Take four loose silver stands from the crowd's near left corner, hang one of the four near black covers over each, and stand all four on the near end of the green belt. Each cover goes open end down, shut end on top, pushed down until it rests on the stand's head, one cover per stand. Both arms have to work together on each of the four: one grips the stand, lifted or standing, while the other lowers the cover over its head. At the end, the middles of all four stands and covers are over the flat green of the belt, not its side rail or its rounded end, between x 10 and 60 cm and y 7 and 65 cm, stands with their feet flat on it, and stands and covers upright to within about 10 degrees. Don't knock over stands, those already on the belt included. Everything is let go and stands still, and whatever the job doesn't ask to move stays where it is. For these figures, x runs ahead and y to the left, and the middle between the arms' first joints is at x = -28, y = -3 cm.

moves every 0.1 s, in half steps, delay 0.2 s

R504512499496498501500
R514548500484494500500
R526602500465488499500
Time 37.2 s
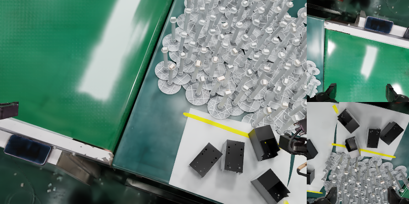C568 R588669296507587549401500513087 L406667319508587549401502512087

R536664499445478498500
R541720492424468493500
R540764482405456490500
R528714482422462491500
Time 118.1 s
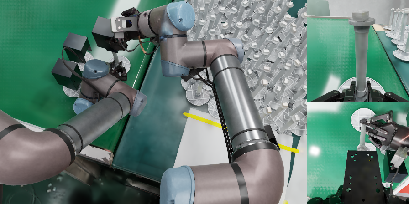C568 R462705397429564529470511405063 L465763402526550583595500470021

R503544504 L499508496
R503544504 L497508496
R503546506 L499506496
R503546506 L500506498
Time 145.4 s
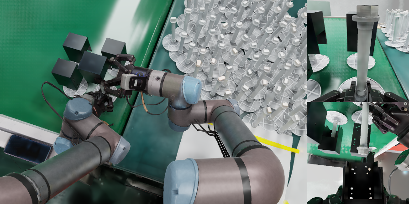C568 R454708364407517531470511405064 L454759369526550583595500470020

hold
R500502502 L500502500
R500506502 L500504500
R500514502 L500510500
R498522502 L500516500
R498530502 L500520500
R498536502 L500520500
R498540502 L500518500
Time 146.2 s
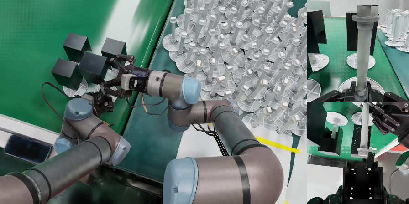C568 R454709364407517532470511405064 L454760369526550583595500470020

R501542504 L500516500
R501542504 L498514500
R501544506 L498512500
R503544506 L498510500
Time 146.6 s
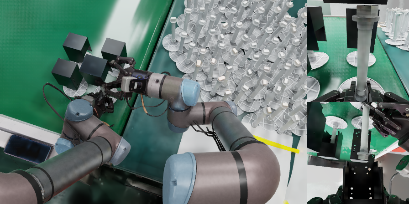C568 R454714364407517532470511405064 L454762369526550583595500470020

R503544506 L500508500
R503544506 L500506500
R503544506 L500504498
R503544506 L500504498
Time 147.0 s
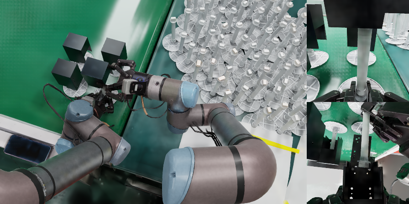C568 R454719365407517532470511405064 L454763370526550583595500470020

R503544506 L500504498
R503544506 L500504498
R503544508 L500504498
R503544508 L500504498
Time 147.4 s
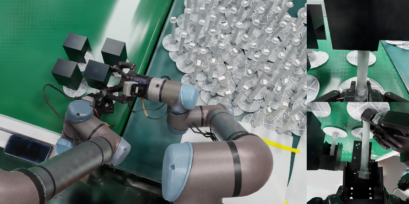C568 R454725366407517532470511405064 L454763370526549583595500470020

R503544508 L500504498
R503544506 L500504498
R503544506 L500504498
R503544506 L500504498
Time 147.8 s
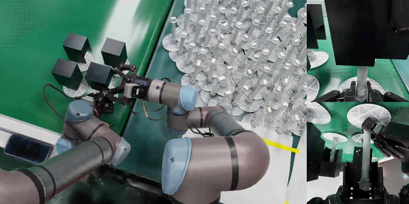C568 R455730367407517532470511405064 L454763370526549583595500470020

R503544506 L500504498
R503544506 L500504498
R503542506 L500504498
R503536506 L500504498
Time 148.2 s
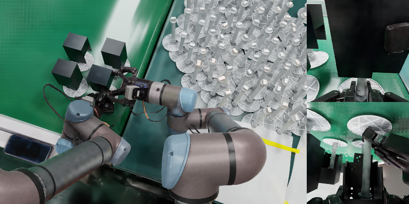C568 R455735367407517532470511405064 L454763370526549583595500470020

R503530504 L500504498
R503524504 L500504498
R502518502 L500504498
R502512502 L500502498
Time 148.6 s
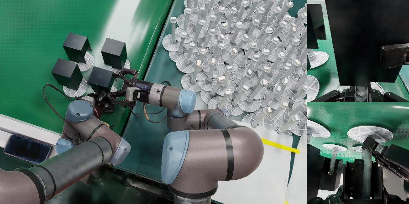C568 R455740368407517532470511405064 L454763370526549583595500470020

R502506500 L500502498
L500502498
L500502498
L500504498
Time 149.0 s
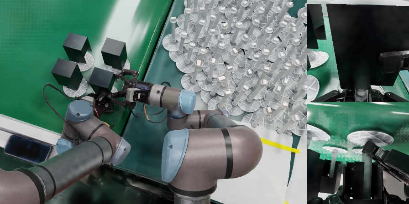C568 R455742368407517532470511405064 L454763370526549583595500470020

L500504498
L500502498498500500523
L500502498498500500523
R500502498496500501490 L497502492496500501523
R499502496 L496502488494500501523
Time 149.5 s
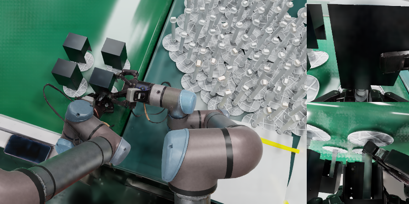C568 R455742368407517532470511405064 L454764370526549583595500470020

R497502494492500503490 L493500479492500503519
R497500492488500504490 L492498473490500503500
R497500490486500504490 L491496467488500504500
R496500488484500504490 L490496463486500504500
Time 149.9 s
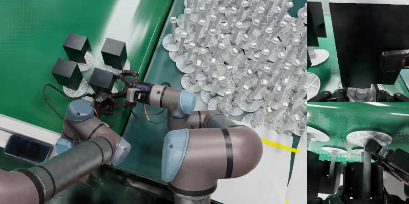C568 R455742368407517531470509405064 L453764368526552582595500470043

R497500490486500504490 L491496469488500504500
R497498490488500504490 L494496475492500503500
R497498492492500503524 L495494479
R497498494494500503524 L497494480
